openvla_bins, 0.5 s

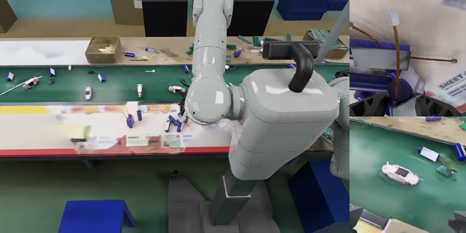R 697 -143 1068, -30 -24 92, 93 -30 22, 79. L 45 0 1066, -35 81 46, 70 56 -45, 21. Camera 886, 0 -63 -78

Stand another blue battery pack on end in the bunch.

128 128 128 128 128 128 255 82 122 114 170 125 68 0
